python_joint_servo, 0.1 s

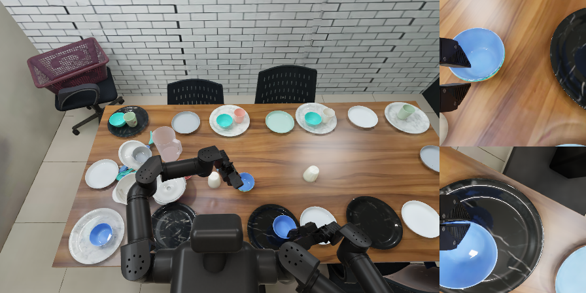R joints -82 -135 109 -138 7 -25 59, 157 -351 94, 10 32 -94, 90 38 23, 4. L joints -94 16 -103 -88 5 7 -62, 444 -98 104, 9 -28 -96, -42 86 -29, 23. Camera -89 -24 1273, 55 0 -84, -1 -100 -1
right.servo_j([-1.428, -2.362, 1.899, -2.412, 0.119, -0.429, 1.036])
right.gripper.move(0.004)
left.servo_j([-1.635, 0.280, -1.797, -1.531, 0.083, 0.124, -1.079])
left.gripper.move(0.023)

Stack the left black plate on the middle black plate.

right.gripper.move(0.000)
left.servo_j([-1.608, 0.392, -1.769, -1.584, 0.193, 0.174, -1.080])
left.gripper.move(0.024)
